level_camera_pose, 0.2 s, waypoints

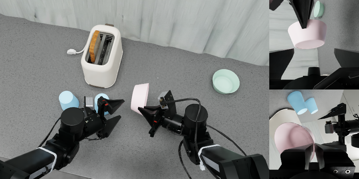R 39 773 279, -87 19 45, -49 -47 -74, 4. L -33 785 280, 76 32 56, -15 93 -33, 83. Camera 991, 2 91 41, 100 -2 0
R510693320413519545451453426004 L492696320576532556485593467083

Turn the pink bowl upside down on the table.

R508691320412516545453453425000 L494694320578528556490594467083
